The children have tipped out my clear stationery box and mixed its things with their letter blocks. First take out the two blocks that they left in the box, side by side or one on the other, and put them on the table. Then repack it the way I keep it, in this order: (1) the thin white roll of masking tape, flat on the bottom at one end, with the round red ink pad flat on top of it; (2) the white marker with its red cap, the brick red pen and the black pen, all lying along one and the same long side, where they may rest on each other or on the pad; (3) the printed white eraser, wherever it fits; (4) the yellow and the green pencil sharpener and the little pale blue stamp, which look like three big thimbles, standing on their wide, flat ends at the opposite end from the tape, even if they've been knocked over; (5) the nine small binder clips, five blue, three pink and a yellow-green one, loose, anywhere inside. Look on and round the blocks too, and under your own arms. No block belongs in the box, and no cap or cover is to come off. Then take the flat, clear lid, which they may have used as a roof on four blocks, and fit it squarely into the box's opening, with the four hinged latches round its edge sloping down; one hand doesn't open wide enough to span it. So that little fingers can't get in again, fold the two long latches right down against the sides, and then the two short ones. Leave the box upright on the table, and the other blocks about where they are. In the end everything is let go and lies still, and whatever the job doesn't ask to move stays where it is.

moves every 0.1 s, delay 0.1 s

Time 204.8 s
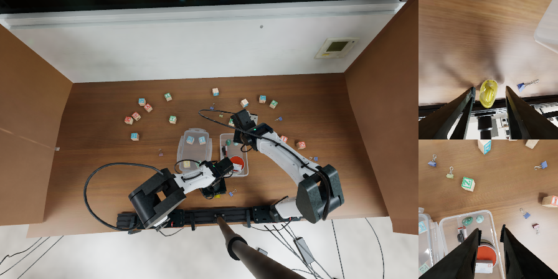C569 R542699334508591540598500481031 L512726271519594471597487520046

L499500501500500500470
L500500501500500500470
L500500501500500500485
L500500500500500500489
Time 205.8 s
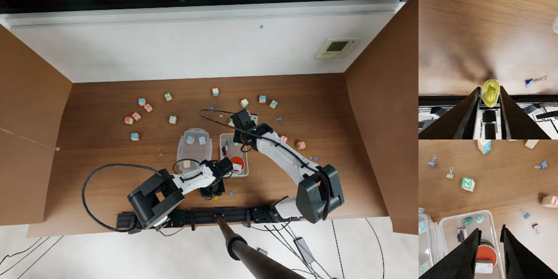C569 R542699334508591540598499481030 L509722269514594467598493520027

L497440530517503490490
L484462537522505491490
L480481531519505495490
L474491531520507498490
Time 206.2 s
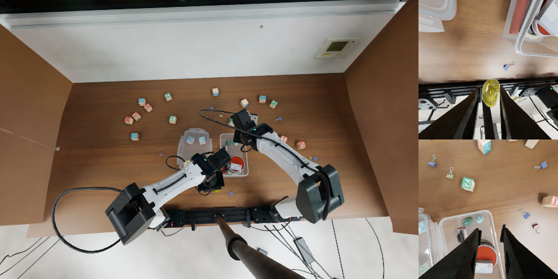C569 R542699334508591540598499481030 L508704278524595482596479517027

L469497532521508499490
L474497528519507499490
L474496530521508499490
L473496533523509498490
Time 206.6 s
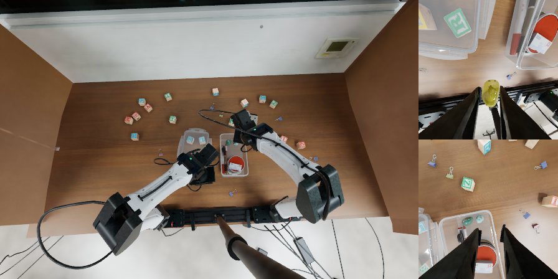C569 R542699334508591540598499481030 L500705285526596496596474510027

L475496528520507499490
L473496528520508501490
L472496532522509501490
L475496527519507501490
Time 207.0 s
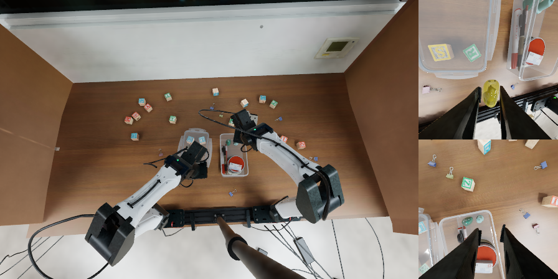C569 R542699334508591540598499481030 L494705294529595511595470502027

L474495526520508502490
L473495530522509501490
L477495524518508502490
L477496523519509502490
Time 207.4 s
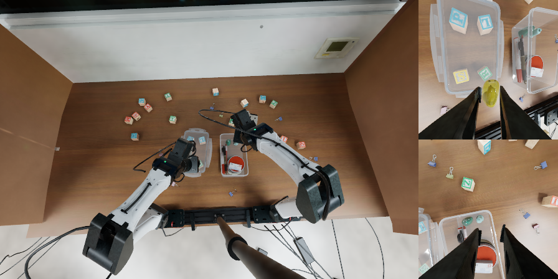C569 R542699334508591540598499481030 L484705304531590531595470492027

L476495527521509502490
L479495522518508502490
L479495521518509502490
L478494525520509501490
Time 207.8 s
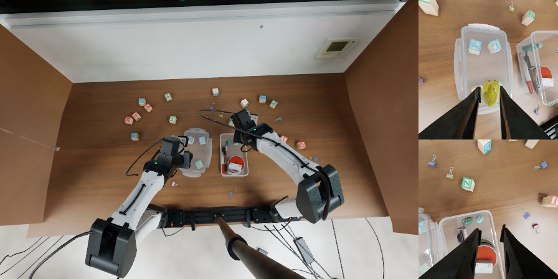C569 R542699334508591540598499481030 L477705313532583546595473483027

L481494520517508502490
L482496519517509502490
L480497523519509502490
L483499519515507502490
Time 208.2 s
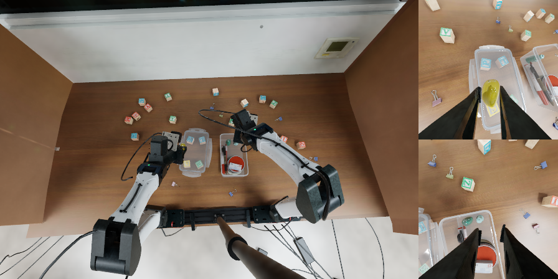C569 R542699334508591540598499481030 L469703323533571562594478475027

L483500518515508503490
L481498523518508503490
L484499518515507503490
L484502517514507503490
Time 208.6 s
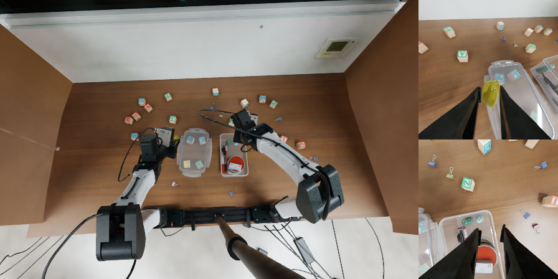C569 R542699334508591540598499481030 L462703330533561572594485470027

L482501522518507503490
L484502518515506502490
L488516511510506502490
L490524511511506502490
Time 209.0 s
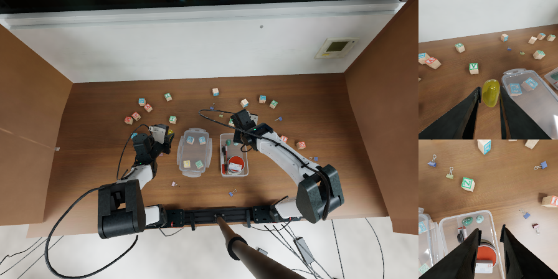C569 R542699334508591540598499481030 L456704338534548581593493465027

L489531512510504502490
L494525503504504501490
L499521499501503500490
L500514500503503501490
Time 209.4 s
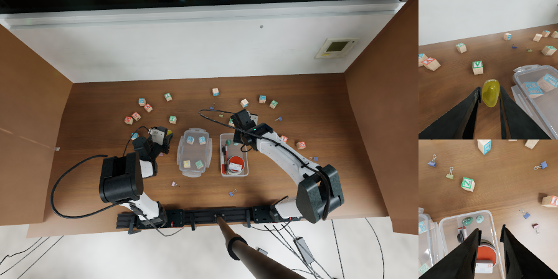C569 R542699334508591540598499481030 L452714342536541584593497462027

L499518499
L499518498
L499513499
L499510499
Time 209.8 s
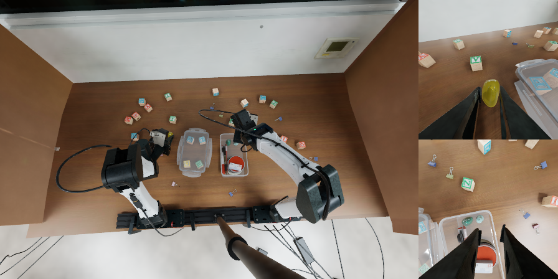C569 R542699334508591540598499481030 L453720342537541584592497461027

L498508500
L498506500
L498506501
L498505502
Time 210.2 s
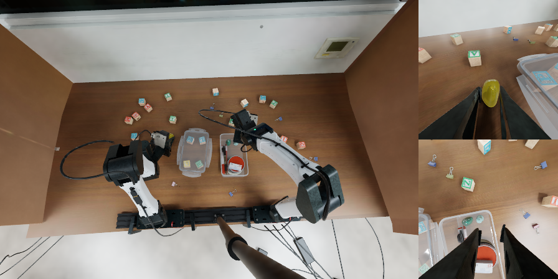C569 R542699334508591540598499481030 L453724341537541583592496461027

L498503502
L498499503
L497499503
L497499503
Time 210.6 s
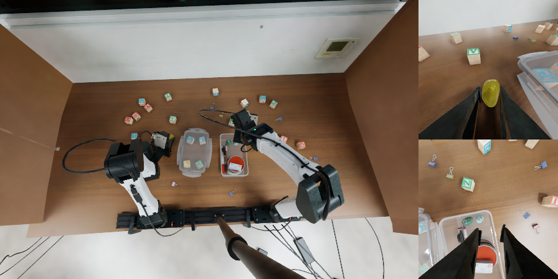C569 R542699334508591540598499481030 L453725341537541583592496461027

L497499503
L497499503
L497499503
L498499503
L498499503
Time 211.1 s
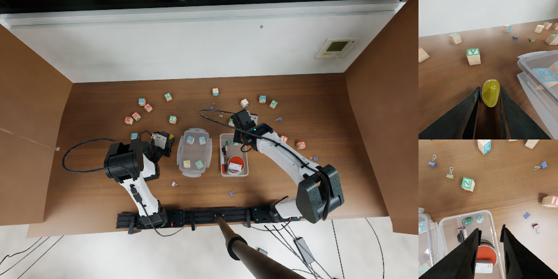C569 R542699334508591540598499481030 L453725341538540583591497460027

L498499502
L498499502
L499499501
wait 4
L499499501500499500514
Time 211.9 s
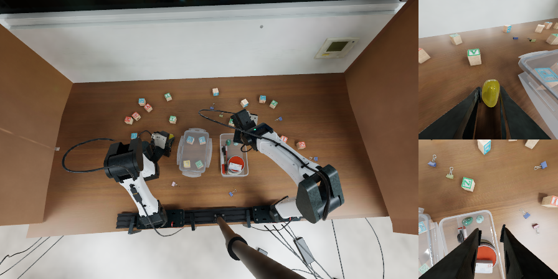C569 R542699334508591540598499481030 L452725342538540584591498460027

L499499501500499500511
L500496501499499500507
L500492500
R507502500497496499521 L501483501
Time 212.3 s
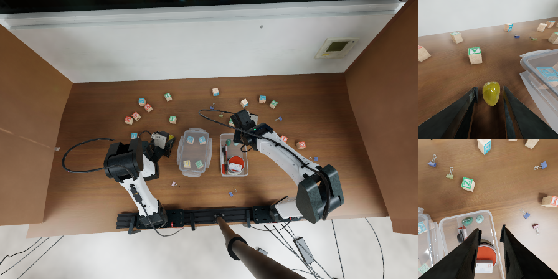C569 R542699334508591540598499481030 L452726341537543583592497461038

R514503499495491498521 L501473503502501500500
R522505497491485497511 L501466503
R525507495488480496500 L502461502504501500500
R525508493486475497500 L503459502500500502500
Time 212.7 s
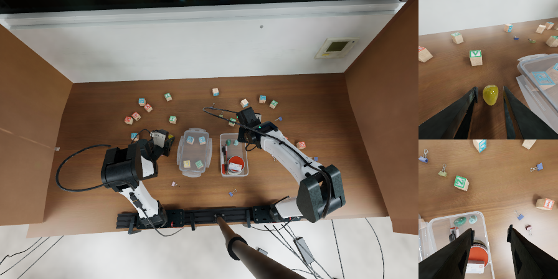C569 R548700334509593535599496486050 L452721341537544582592496461038

R524508494486473498500 L504460501495500503500
R523508496487471499500 L502464505491498506505
R522507498487471500500 L501467509490497508505
R521509498487470501500 L499476508488496510500
